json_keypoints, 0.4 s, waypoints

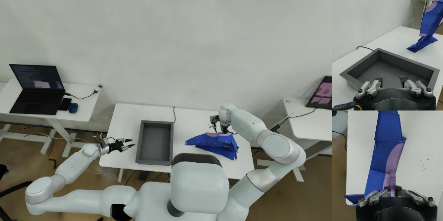R 496 -310 341, 11 -17 -98, 99 10 9, 11. L 423 291 230, 49 -71 -50, -82 -57 0, 38. Camera -105 45 1452, 56 2 -83, 8 -100 2
{"right": {"points": [482.8, -289.6, 458.1, 480.5, -312.0, 339.2, 511.7, -308.9, 342.2]}, "left": {"points": [363.8, 377.0, 289.7, 399.0, 274.9, 229.9, 446.5, 307.8, 229.6]}}

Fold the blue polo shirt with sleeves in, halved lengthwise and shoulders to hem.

{"right": {"points": [432.5, -284.8, 464.7, 434.6, -304.5, 345.9, 454.5, -302.8, 347.7]}, "left": {"points": [363.8, 377.1, 289.6, 399.5, 275.3, 229.9, 446.1, 307.6, 229.6]}}
